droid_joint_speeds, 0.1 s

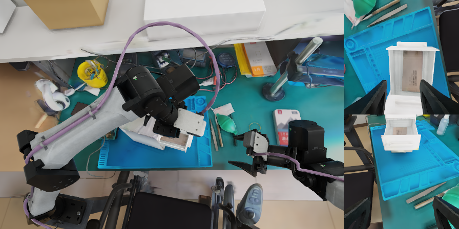R joints 17 90 41 -3 -53 -46, 277 -171 130, 11 87 -48, 99 -13 -1, 76. L joints -49 137 144 -86 6 48, 312 15 184, 5 -21 -98, -99 12 -8, 41. Camera 141 -45 698, 37 15 -92, 17 -98 -9

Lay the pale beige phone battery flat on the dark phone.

[0.00, 0.00, 0.00, 0.00, 0.00, 0.00, 0.16, 0.00, 0.08, 0.01, -0.02, -0.01, -0.01, 0.55]
